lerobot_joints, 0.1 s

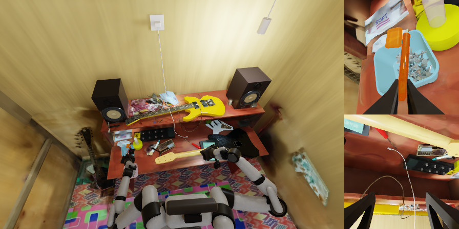R joints 42 93 89 -146 -38 -62 -31, 358 -185 310, 56 26 -78, -43 90 -1, 63. L joints 25 54 16 -123 24 34 7, 456 423 95, 82 24 -53, -4 -88 -46, 10. Camera -57 76 1228, 64 -4 -77, -6 -100 0
{"right_j1.pos": 42.4, "right_j2.pos": 92.7, "right_j3.pos": 89.5, "right_j4.pos": -145.6, "right_j5.pos": -38.1, "right_j6.pos": -61.7, "right_j7.pos": -30.7, "right_grip.pos": 70, "left_j1.pos": 25.3, "left_j2.pos": 54.2, "left_j3.pos": 15.8, "left_j4.pos": -122.8, "left_j5.pos": 23.6, "left_j6.pos": 33.6, "left_j7.pos": 6.6, "left_grip.pos": 11}

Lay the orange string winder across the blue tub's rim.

{"right_j1.pos": 42.4, "right_j2.pos": 92.7, "right_j3.pos": 89.5, "right_j4.pos": -145.6, "right_j5.pos": -38.1, "right_j6.pos": -61.7, "right_j7.pos": -30.7, "right_grip.pos": 71, "left_j1.pos": 23.6, "left_j2.pos": 49.3, "left_j3.pos": 15.7, "left_j4.pos": -121.6, "left_j5.pos": 19.1, "left_j6.pos": 35.4, "left_j7.pos": 5.2, "left_grip.pos": 5}
